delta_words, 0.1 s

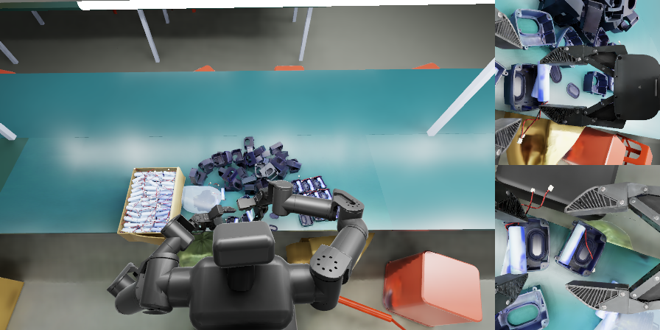R -1 1260 464, -33 94 -9, -30 -2 95, 65. L -57 1247 441, 78 57 26, 31 0 -95, 85. Camera 1317, -1 86 52, 100 1 0

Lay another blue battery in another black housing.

R right 2 down 3 near 4 tipnear 1 close 10 L right 0 tipaway 0 open 1
